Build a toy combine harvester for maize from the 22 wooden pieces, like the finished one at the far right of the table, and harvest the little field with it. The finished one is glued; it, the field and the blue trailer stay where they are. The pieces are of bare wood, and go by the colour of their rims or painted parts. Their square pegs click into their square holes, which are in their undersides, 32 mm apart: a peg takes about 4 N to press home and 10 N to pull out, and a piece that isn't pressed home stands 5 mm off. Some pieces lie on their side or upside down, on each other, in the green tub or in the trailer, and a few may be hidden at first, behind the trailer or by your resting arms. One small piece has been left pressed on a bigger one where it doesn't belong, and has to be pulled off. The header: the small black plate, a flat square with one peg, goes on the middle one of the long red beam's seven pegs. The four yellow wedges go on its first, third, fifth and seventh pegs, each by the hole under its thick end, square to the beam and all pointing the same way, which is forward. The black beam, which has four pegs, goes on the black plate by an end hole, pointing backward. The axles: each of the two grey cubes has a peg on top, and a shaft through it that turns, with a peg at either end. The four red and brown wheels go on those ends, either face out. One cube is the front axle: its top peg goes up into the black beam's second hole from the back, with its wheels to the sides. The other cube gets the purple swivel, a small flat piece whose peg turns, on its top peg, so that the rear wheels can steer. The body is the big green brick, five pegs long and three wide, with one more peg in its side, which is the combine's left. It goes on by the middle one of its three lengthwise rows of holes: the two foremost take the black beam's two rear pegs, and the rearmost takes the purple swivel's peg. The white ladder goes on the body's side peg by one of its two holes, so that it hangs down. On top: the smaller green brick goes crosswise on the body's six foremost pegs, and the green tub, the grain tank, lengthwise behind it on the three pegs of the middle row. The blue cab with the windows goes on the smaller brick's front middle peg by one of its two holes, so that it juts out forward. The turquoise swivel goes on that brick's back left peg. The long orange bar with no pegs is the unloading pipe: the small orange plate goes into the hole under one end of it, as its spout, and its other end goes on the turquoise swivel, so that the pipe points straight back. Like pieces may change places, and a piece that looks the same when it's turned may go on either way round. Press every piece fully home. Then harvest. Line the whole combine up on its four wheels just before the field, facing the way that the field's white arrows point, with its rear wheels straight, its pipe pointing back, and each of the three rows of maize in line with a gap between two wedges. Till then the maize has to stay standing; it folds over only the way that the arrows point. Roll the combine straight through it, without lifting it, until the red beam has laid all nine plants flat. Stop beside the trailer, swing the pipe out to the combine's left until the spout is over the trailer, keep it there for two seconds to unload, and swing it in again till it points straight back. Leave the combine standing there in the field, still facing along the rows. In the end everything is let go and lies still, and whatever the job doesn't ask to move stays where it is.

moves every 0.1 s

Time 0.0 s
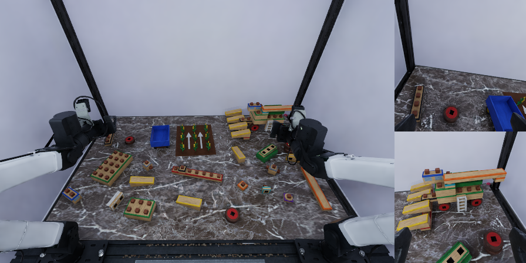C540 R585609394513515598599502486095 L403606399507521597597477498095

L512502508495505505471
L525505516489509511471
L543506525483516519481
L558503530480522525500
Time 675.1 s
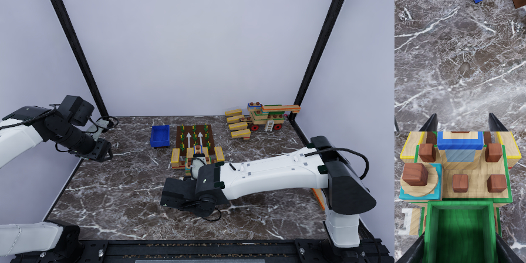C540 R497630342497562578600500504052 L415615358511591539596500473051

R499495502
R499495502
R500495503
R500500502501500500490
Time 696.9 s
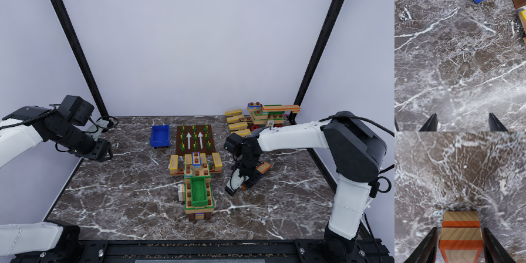C540 R543660355503600502437500577047 L415615358511591539596500473051

R500466500500500500522
R500455500501511499514
R497448501503523500500
R498457500504535500500
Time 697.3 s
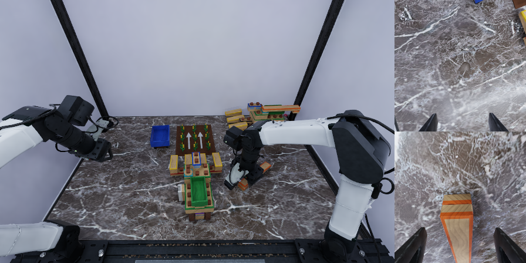C540 R542651356503600502445500583065 L415615358511591539596500473051

R502471497503543498500
R503482495503548497500
R501486496505550497500
R499486499507551498500
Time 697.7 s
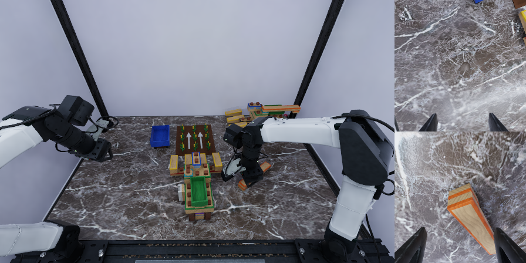C540 R543648354506600500483501599065 L415615358511591539596500473051

R498486502508552498500
R498486504509552499500
R498487504509552499500
R498488504510552499500
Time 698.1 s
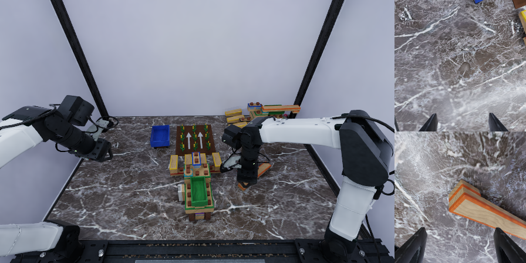C540 R543648353508600501530496595065 L415615358511591539596500473051

R498488504510552499500
R497488504511552499500
R497488505511552499500
R498489505511552499500
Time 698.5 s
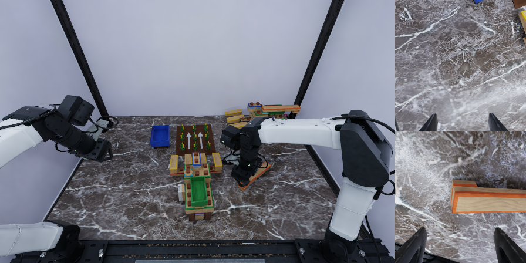C540 R542647352510599503570491571065 L415615358511591539596500473051

R498490505511552500500
R499491505512552500500
R498491504512552500500
R498491504513552500500
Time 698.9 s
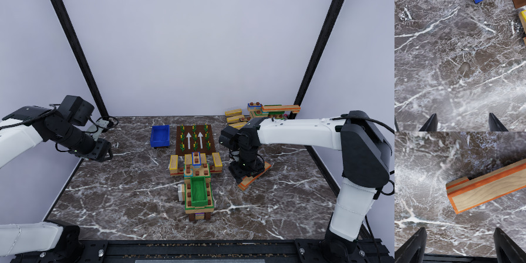C540 R541646352511599505594488531065 L415615358511591539596500473051

R499490505513552500500
R499490506513552500500
R499490506514552501500
R499490506514551501500
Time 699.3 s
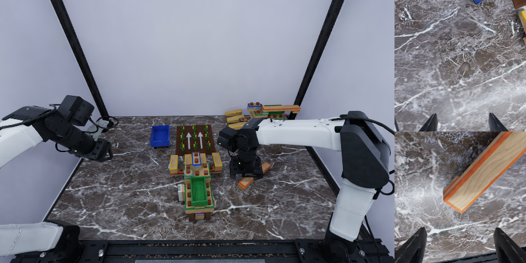C540 R541646352513599507599488490065 L415615358511591539596500473051

R499490505514551501500
R499490505514547501500
R500490506514544501500
R500491506513538500500
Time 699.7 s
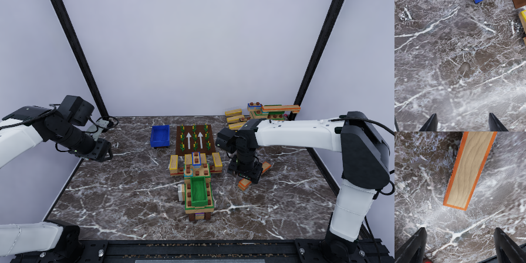C540 R540645352515599509583493444065 L415615358511591539596500473051

R501492506512534500500
R502498507510526499500
R503505508509519499500
R503505508507512498500
